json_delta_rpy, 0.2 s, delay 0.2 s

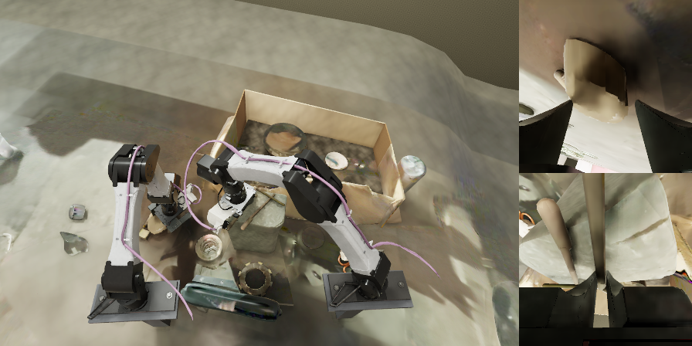R 278 6 273, 0 -12 -99, 60 79 -10, 12. L 340 349 23, 18 22 -96, -69 -66 -28, 87. Camera -197 -6 1133, 56 -3 -83, -5 -100 0

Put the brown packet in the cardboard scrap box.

{"right": {"position": {"x": -0.2, "y": -0.3, "z": 1.4}, "rotation": {"roll": 0.0, "pitch": 0.0, "yaw": 0.1}, "grip": 0.31}, "left": {"position": {"x": 1.1, "y": 0.7, "z": -4.5}, "rotation": {"roll": -0.3, "pitch": 0.3, "yaw": -0.2}}}
